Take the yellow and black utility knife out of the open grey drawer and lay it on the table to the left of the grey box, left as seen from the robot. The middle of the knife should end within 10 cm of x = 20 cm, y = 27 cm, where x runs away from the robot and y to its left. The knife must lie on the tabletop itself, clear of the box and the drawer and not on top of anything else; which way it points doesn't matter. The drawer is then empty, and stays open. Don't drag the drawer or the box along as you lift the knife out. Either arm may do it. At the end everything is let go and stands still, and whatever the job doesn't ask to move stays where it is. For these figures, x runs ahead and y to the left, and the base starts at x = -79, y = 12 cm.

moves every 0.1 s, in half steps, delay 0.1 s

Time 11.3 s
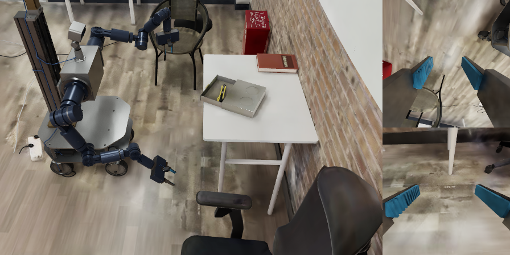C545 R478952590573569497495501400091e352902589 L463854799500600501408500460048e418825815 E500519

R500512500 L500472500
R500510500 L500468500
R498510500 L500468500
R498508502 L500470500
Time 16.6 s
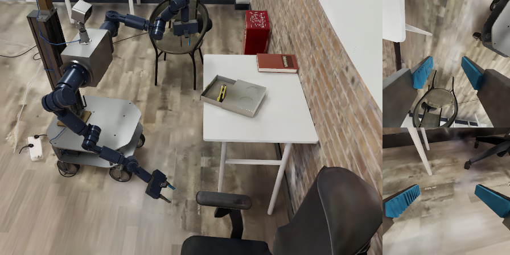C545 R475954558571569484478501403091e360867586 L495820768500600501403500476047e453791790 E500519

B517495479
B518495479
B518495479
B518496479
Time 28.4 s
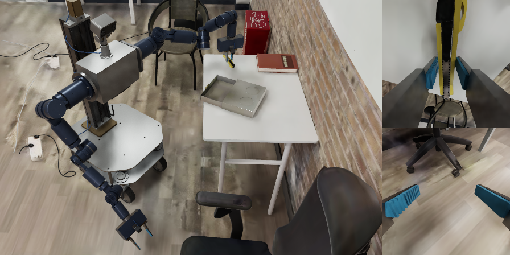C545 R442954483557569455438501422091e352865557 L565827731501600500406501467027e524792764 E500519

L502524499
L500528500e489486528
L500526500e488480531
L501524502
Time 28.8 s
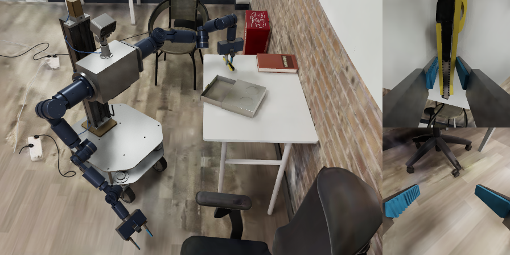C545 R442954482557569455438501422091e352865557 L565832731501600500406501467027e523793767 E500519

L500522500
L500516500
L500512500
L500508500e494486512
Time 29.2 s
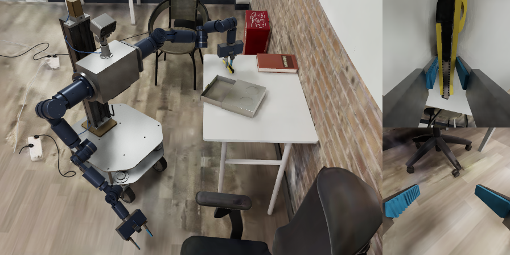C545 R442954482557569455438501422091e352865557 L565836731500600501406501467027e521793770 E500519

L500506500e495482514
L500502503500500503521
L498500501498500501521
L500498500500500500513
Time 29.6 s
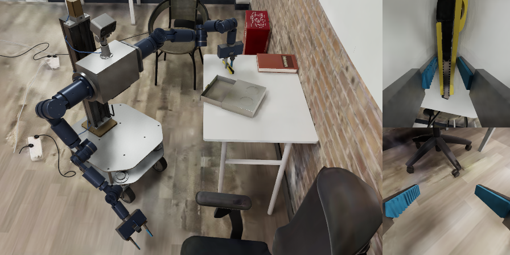C545 R442954482557569455438501422091e352865557 L565838731500600500406500467041e521791771 E500519

hold
hold
hold
L500488500
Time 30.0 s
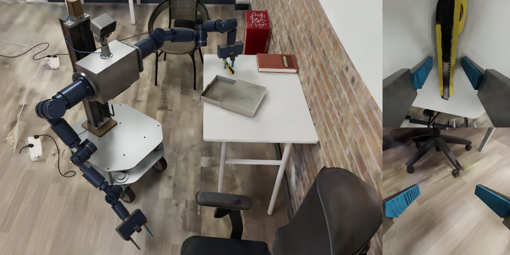C545 R442954482557569455438501422091e352865557 L565838731500600500406500467048e521791771 E500519

L500476500
L500470500
L500470500
L500470500
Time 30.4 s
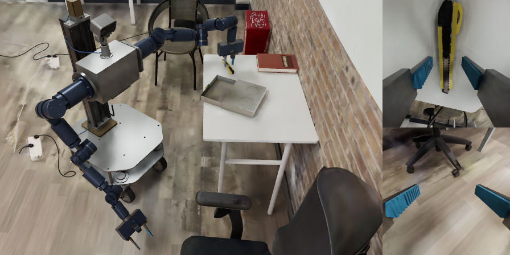C545 R442954482557569455438501422091e352865557 L565833731500600500406500467048e522790770 E500519

L502472499
L502472499
L499472498
L499470498e502478496
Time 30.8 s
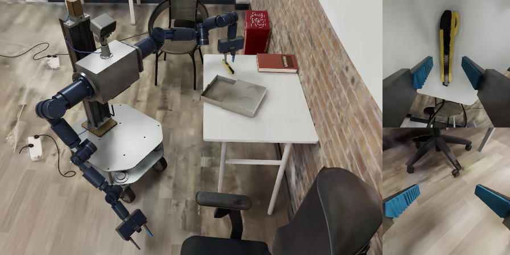C545 R442954482557569455438501422091e352865557 L565827731500600500406500467048e523787768 E500519

L500470500e501476494
L500470500
L500472500
L500484500
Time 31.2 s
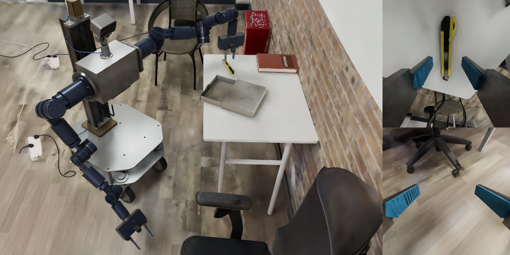C545 R442954482557569455438501422091e352865557 L565822731499600500406499467048e523783767 E500519

L502496499
hold
hold
hold
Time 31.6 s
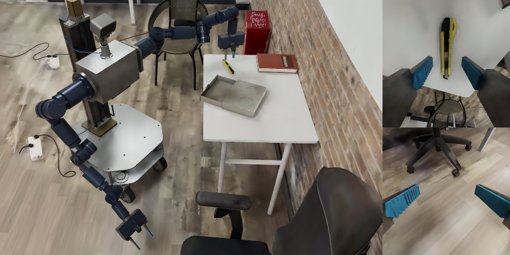C545 R442954482557569455438501422091e352865557 L565820731500600500406500467048e523783766 E500519

hold
hold
hold
hold
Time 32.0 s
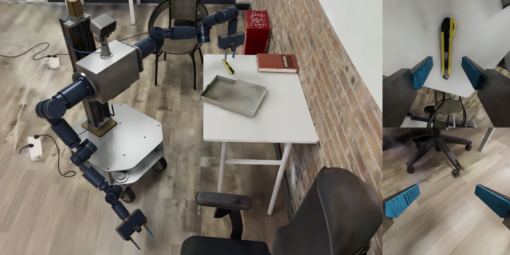C545 R442954482557569455438501422091e352865557 L565821731499600500406499467048e523783766 E500519

hold
hold
hold
hold
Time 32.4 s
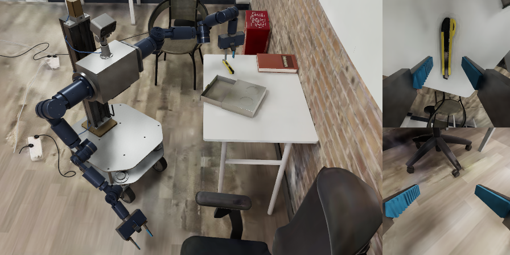C545 R442954482557569455438501422091e352865557 L565821731499600500406499467048e523783766 E500519

hold
hold
hold
hold
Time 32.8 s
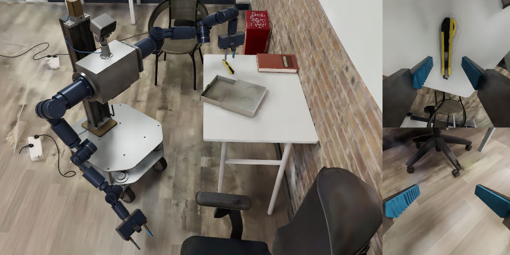C545 R442954482557569455438501422091e352865557 L565820731499600500406500467048e523783766 E500519

done
